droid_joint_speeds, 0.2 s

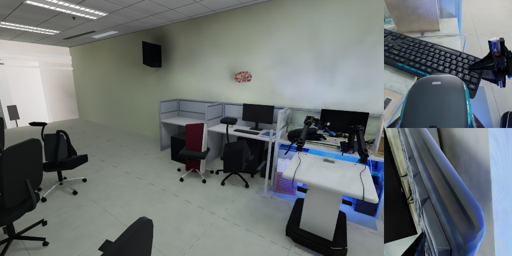R joints 46 113 20 70 50 116, 333 -158 62, 95 -13 -27, -25 17 -95, 21. L joints -16 117 105 -48 60 60, 413 27 232, -3 -90 -44, -100 3 -1, 59. Camera -2638 73 901, 79 56 -24, 58 -82 0

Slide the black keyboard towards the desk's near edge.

[0.15, 0.03, 0.13, -0.21, 0.25, 0.12, 1.00, 0.00, 0.00, 0.00, 0.00, 0.00, 0.00, 0.79]
